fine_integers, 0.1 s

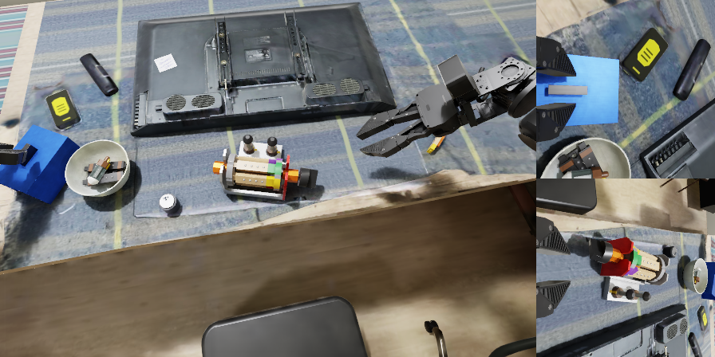R 458 -233 142, 6 72 -69, 100 -9 -1, 31. L 579 532 119, 41 -23 -88, -50 -86 0, 33. Camera 184 30 691, 38 -7 -92, -17 -98 0
45763,-23291,14228,-18383,-16703,-7789,3132,57911,53227,11943,28347,-7646,7047,3268

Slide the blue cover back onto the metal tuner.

45756,-23311,14209,-18398,-16695,-7799,3276,57889,53238,11024,28313,-7666,7075,3252
